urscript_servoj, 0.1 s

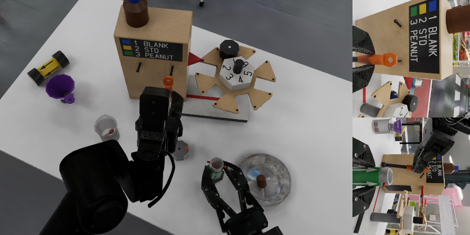R joints -1 -35 46 -96 -21 -22 6, 399 17 104, 64 77 -2, 77 -64 2, 32. L joints 4 4 -17 -133 27 53 53, 491 177 162, 84 28 -46, 31 -95 -1, 18. Camera 158 -4 826, 39 19 -90, 43 -90 0
servoj([-0.0148, -0.6187, 0.7983, -1.6752, -0.3684, -0.3824, 0.1056]) # right
rq_move(167) # right
servoj([0.0702, 0.0706, -0.2888, -2.3145, 0.4688, 0.9202, 0.9328]) # left
rq_move(206) # left

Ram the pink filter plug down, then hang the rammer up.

rq_move(201) # right
servoj([0.0460, 0.0439, -0.2701, -2.3072, 0.4907, 0.9629, 0.9466]) # left
rq_move(246) # left
